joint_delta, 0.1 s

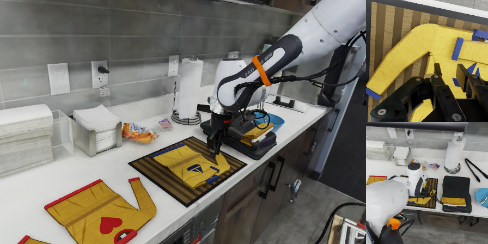R joints -19 12 8 -129 -2 142 -14, 529 -103 70, -1 -1 -100, -7 100 -1, 27. Camera 181 638 538, 52 -75 -41, -79 -60 11

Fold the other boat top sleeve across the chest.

R450566509602491458223499
